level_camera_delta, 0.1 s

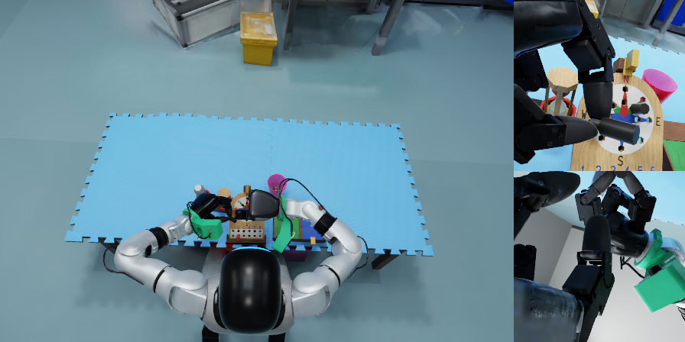R -13 887 386, -47 81 34, -87 -37 -33, 24, tips 6 70 125, 3 104 119, -42 46 51. L -74 961 412, 64 75 -12, -52 32 -79, 4, tips -3 -84 124, -4 -95 120, -46 -48 60. Camera 1105, 2 85 52, 100 -2 0

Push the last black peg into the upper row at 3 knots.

R500500500500500500507t500501500i500499500 L517476503505509491496i500500500
